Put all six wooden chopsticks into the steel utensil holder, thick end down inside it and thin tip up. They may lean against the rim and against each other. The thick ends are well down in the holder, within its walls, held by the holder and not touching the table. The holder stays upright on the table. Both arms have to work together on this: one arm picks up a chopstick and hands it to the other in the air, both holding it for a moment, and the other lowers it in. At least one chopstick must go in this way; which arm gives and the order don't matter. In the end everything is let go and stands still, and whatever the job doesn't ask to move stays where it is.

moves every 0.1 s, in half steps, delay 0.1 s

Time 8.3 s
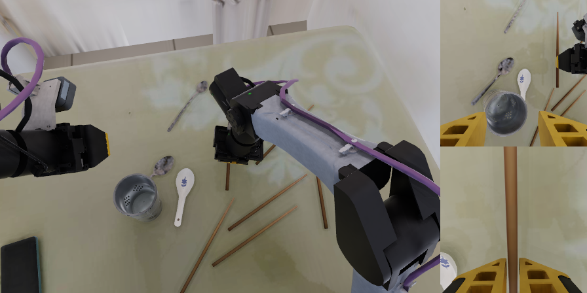C566 R510664313476597500597524496005 L455613299536583543592462497037

R482426501526478538496 L571518541508512463500
R480422501528478541496 L574520544508514461500
R478422501532476543496 L578520548508514459500
R480428497528478539496 L570516543508512463500
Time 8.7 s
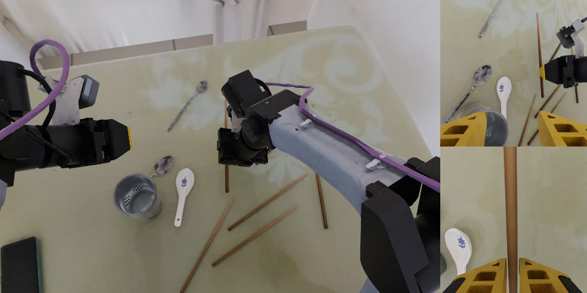C566 R510661309462592503592538504005 L465619305550576541585449490037

R480424499530476541496 L574518544506514458500
R476420500533474546496 L578518546507514455500
R482428501530476539496 L567512539508514461500
R480424499532476543496 L571516537506514458500
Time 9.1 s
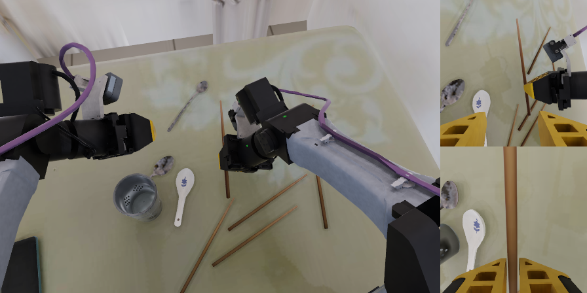C566 R509658306447585504584552514005 L475625311565565538574434486037

R478422501533474546496 L571510537509516457500
R482426499532478539496 L564506532508514461500
R481424503532478539496 L558506529506514462500
R479424505533478537496 L551500526507512465500
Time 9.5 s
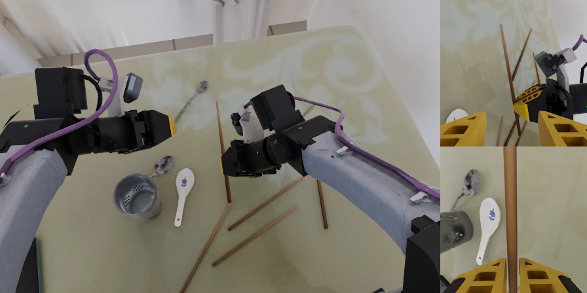C566 R508655304436577504576561521005 L481629315575556536564426482037

R481428503531480535496 L549500524507514467500
R486432502530482531496 L546502517505512470500
R487434506528486527496 L537496512504512476500
R489436506527486524496 L531494507503510480500
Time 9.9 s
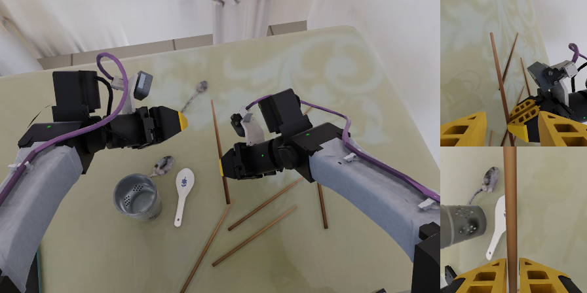C566 R507653302428570503568568528005 L486631319582546535555419478037

R489436508527488522496 L527494506503510480500
R491438507527488522496 L530500505503510482500
R491438505527488522496 L530504503501510482500
R491438505527488522496 L530506503501510482500
